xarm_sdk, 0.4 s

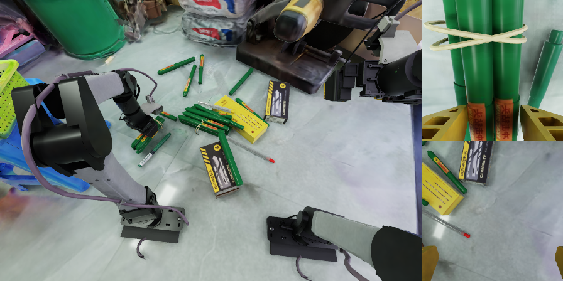R 271 -265 320, 47 2 -88, 2 -100 -1, 94. L 292 321 58, -3 -1 -100, -41 -91 2, 41. Camera -31 10 618, 47 9 -88, 10 -99 -5
right.set_servo_cartesian([270.9, -265.2, 319.6, -179.1, -28.3, 0.9])
right.set_gripper_position(850)
left.set_servo_cartesian([292.3, 320.7, 57.8, 178.6, 1.3, -24.4])
left.set_gripper_position(370)

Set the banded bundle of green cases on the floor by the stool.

right.set_servo_cartesian([271.0, -265.2, 319.7, -179.1, -28.4, 0.9])
left.set_servo_cartesian([297.6, 323.1, 43.8, 179.3, 1.1, -26.2])
left.set_gripper_position(311)
